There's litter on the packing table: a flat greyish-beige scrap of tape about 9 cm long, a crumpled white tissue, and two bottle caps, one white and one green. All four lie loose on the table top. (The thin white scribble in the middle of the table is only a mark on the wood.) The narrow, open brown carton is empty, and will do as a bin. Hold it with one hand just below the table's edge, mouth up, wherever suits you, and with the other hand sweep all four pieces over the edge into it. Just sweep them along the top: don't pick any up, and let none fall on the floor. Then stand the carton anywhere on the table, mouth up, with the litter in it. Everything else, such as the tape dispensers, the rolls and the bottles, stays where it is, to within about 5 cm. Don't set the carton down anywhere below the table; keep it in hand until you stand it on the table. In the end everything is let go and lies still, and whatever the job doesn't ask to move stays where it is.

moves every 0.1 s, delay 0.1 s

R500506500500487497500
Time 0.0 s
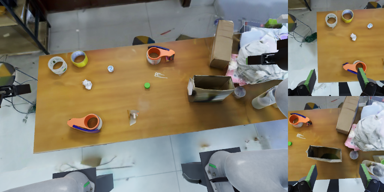C571 R598644332495588548599500510088e601600182 L394644306494589545599500512088e430599161

R500511500501474494500
R499516500501464491494
R497518501502459490494
R495519501502457490491
R495518502502456489500
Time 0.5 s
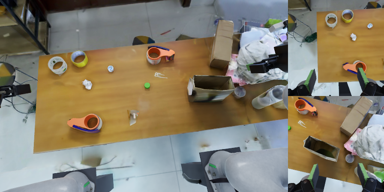C571 R598649331485588544587491548081e609601183 L394644306494589545599500512088e430599161

R496518502502456489494
R497518501502456488500
R499518500501456488494
R500516500501457488500
R501514501501457488494
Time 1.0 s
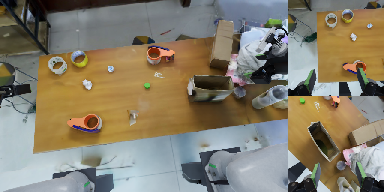C571 R597657331474590535546479586072e623601188 L394644306494589545599500512088e430599161

R502513502501457488500
R502514502501456487494
R503514502501456487500
R503515503501456487493
R504515503501457487500
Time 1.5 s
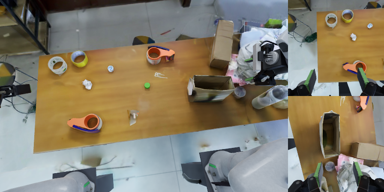C571 R596664330471593522491474596066e634600197 L394644306494589545599500512088e430599161

R504515503501457487494
R504514503501457487500
R505514503501456487495
R505514503501456487500
R505513503501456486494
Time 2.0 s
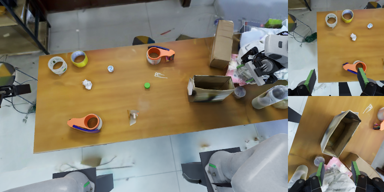C571 R596671330476597510438477575057e642599208 L394644306494589545599500512088e430599161

R505513503501457486500
R506512504501457486494
R506512504501457487500e514500531
R506511504501456487494e514501530
R506510505501456487500
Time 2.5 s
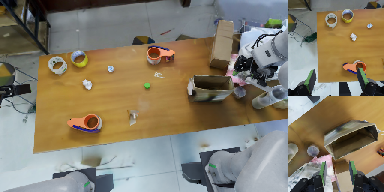C571 R597677330489599502405489530050e647599217 L394644306494589545599500512088e430599161

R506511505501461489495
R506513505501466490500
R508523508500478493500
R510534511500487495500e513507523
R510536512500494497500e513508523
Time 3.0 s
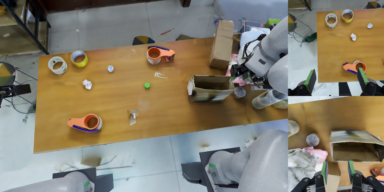C571 R599684332499600499400499493045e651599224 L394644306494589545599500512088e430599161

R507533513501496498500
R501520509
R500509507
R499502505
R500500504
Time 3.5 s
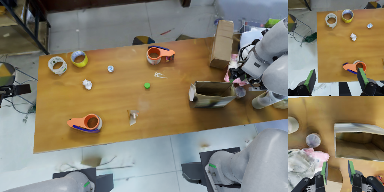C571 R601692334499600498400499490045e654601229 L394644306494589545599500512088e430599161

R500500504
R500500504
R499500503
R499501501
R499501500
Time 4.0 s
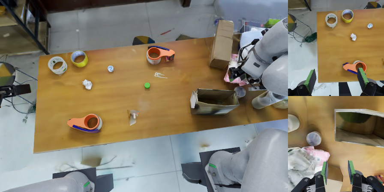C571 R601692335500600500401500489045e654601230 L394644306494589545599500512088e430599161

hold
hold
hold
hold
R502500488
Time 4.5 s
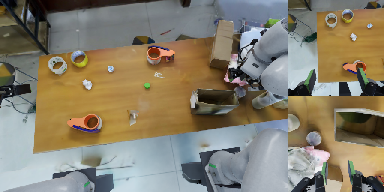C571 R601693335500600500401500490045e653600229 L394644306494589545599500512088e430599161

R504500476500501500500
R508502456500502501500
R512503438500503501500e511547427
R510514443501503503500e515552433
R504524456502502505500
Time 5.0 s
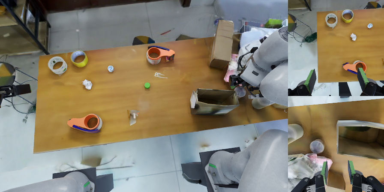C571 R605696323506600497400505492045e652602221 L394644306494589545599500512088e430599161

R497527474503501506500
R493527485502500506500
R491523494502500506500e519531496
R492521498501500505500e518527501
R492513499501499505490
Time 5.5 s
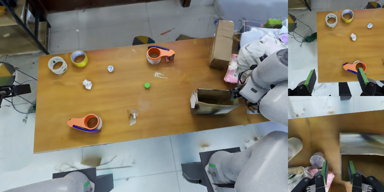C571 R606707316505600499400505493045e654609213 L394644306494589545599500512088e430599161

R490505500501499505490
R490499501501499505491
R491497501502500505500
R492497501502500505500
R492497500501500505500
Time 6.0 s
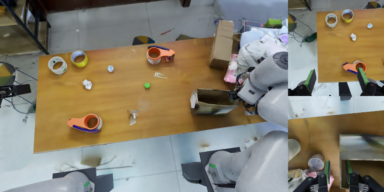C571 R606709316504600499400504493035e656611214 L394644306494589545599500512088e430599161

R492497500501500505500
R494497500501500504500
R496497499
R498498499
R500499499500499500465
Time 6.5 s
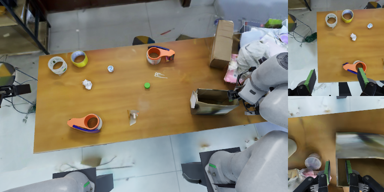C571 R603708317499600500400499493035e658615212 L394644306494589545599500512088e430599161

R501500499500499499465
R502501500499500499467
R502501500499500499483
hold
hold
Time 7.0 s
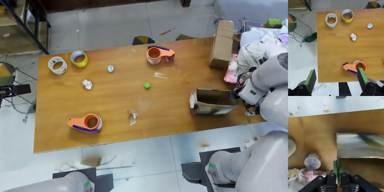C571 R603708317499600501400499493004e658616212 L394644306494589545599500512088e430599161

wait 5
R502489500
R502477500
R502459500
R500443501
R499443502e506517493
R498449502502499503496e510524495
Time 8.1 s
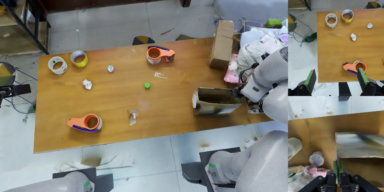C571 R605697316504600498400504494004e658615212 L394644306494589545599500512088e430599161

R496465501502499505496
R493477500502499507496
R493485498501499507496
R493488498501499506496
R494489498501499506496
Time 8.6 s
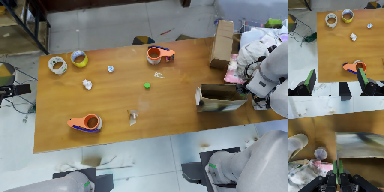C571 R605691317505600499400505493004e659617212 L394644306494589545599500512088e430599161

R493490498501499506496
R495490499501499505496
R497492500501499504496
R498495500
R499498500
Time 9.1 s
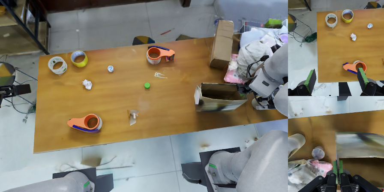C571 R604689317500600500400500492004e660620211 L394644306494589545599500512088e430599161

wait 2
R501502500
R501502500
R501502500
R501502500
R501502500
R501502500
hold
R489502498
R478502495
R454501491500499499496 L510508500498499499500
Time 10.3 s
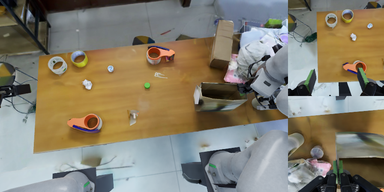C571 R602688316499600500400499491004e661621213 L394644306494589545599500512088e430598161

R434501489501499500496 L519516501496498499500
R416502488502498500496e504473555 L538531501493497498489
R408503487502497500496e499464569 L555542502490496497489
R405503483501497500496 L567551503488495495481
R405503481501497500496 L573555503487495495491
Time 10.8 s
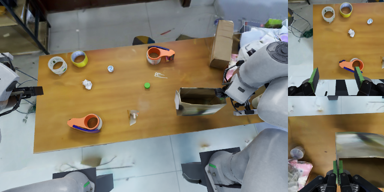C571 R573688311497600501401497486004e662615228 L406655305493593537599501516077e430596163

R410502473501498500496 L574556504487495494483
R415502466501498499496 L574556505487495494491
R423502455502498499496 L573557507487495494483
R429502448502498500496 L573558507487494494492
R435501440502498501496 L574558507486494494484
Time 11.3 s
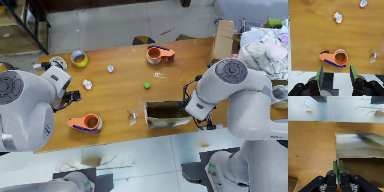C571 R540688295496600501402497480004e654600252 L432676304496598521597499522051e428587175

R440502433502498501496 L575558507486494494491
R442503429502498502496 L577556508485494494483
R443504428502498502496 L579555509485494493491
R449524439 L581556509485494493483
R455543450 L582557509484493492492
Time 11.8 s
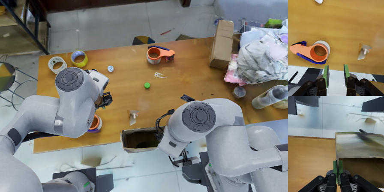C571 R519689268493600503404494474004e636588263 L456697304498600505596501529034e429576201

R470566475 L582558509484493492484
R483582493 L581559509484493492491
R492591507501502498496 L568558509486494493487
R496594515502502499496 L556556510488495495495
R497594517503501499496 L537555510492496497495
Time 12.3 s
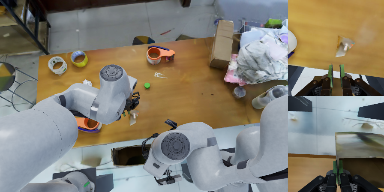C571 R511715259493600500403493476004e604576260 L482718303505599488593500536013e431574236

R497594517504500499496 L524554509495497498500
R497588518505499499496 L513547507497498499500
R496584519507499500496e364542471 L507540505
R496574519504499501496e388545497 L504528505
R499567520e406546518 L503518505
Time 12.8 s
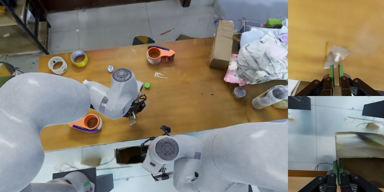C571 R510739261494600505404496474004e565577248 L486735304507598482592500538012e431582259

R501556522e427541529 L502512505
R499541523 L501509505
R496524523 L500509505
R492510520 L500510505
R493501514 L501509504
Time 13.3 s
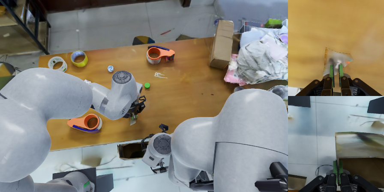C571 R511755267496600504403497476004e544588253 L486739304507598482592500538012e431584264

R496497510500499503496 L502506504
R500497507 L502505503
R501497506 L502505503
R501497506 L502505503
R501497506 L502505503
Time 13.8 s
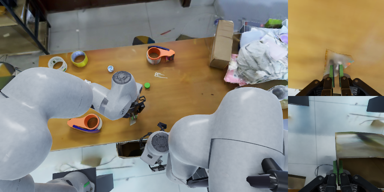C571 R509755268495600504403496476004e543589254 L486740305507598483592500538012e431585264

R502497506 L502505503
R503498505 L502505502
R503498503 L502505502
R503498503 L502505502
R502498502 L502505502
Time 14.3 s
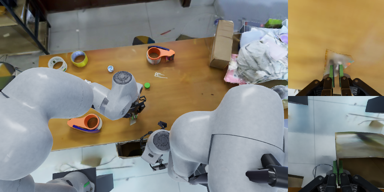C571 R509755269494600503404495474005e544589256 L486740305506598483592501538012e432585264

R502498502 L502505502
R501499502 L502505502
R501499501 L502505502
L502505502
L502505502
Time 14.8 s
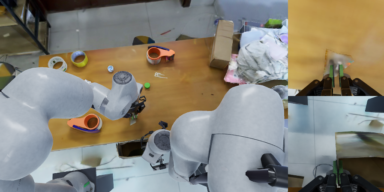C571 R510755269494600503403495475005e544589256 L486740305506598483592501538012e432585264

L502505502
L502505502
L502505502
L502505502
L502505502
L502505502
L501504497
L501503493
L500502487
L499501482
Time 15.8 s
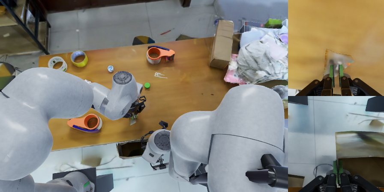C571 R510755270494600504403495475004e544589256 L486740305506598483592501538012e432584264

L498499475
L496498468
L494497462
L491496458
L488496457
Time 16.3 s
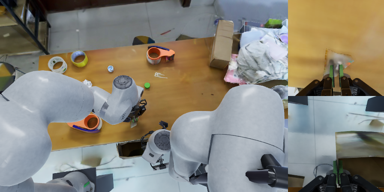C571 R510755270494600504403495475004e544589256 L487740299507598484593500537012e432583261

L486496457
L485496459
L484496460
L485496462
L485497463
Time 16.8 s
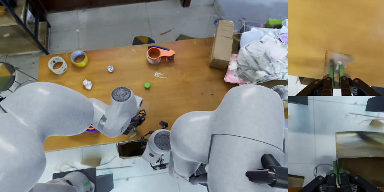C571 R510755270494600504403495475004e544589256 L486740286507598483592500539012e433581256

L486497473
L487496483
L487496490
L488496494
L489496496
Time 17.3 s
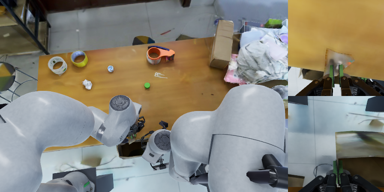C571 R510755270494600504403495475004e544589255 L485740281507598482592501539012e433579253

L489496496
L490496497
L493497498
L497497500
L501497502
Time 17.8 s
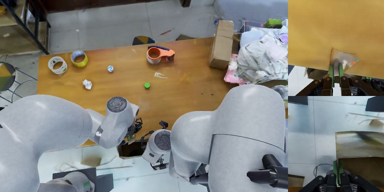C571 R510754270494600504403495475004e544589255 L481739279506598483592501538012e433578251

L503498503
L503500502
L503501501
L503501501
L503501501
L503501501
L503501501
L503501501
L503501501
L507500507
L511500514
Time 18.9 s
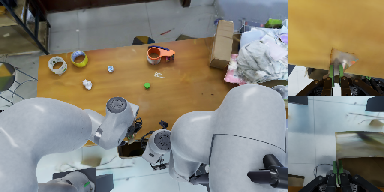C571 R510754270494600504403495475004e544588255 L482738280506599484592500538012e433578250

L511503513
L509507509
L505511503
L502513499
L501512498
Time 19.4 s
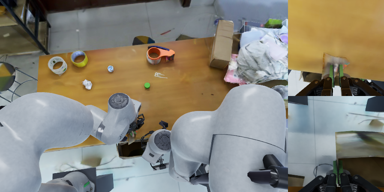C571 R510754270494600504403495475004e544588255 L484739284507599485593499537012e433579252

L501510498
L502507497
L502505494
L501505489
L500504484
L499503477
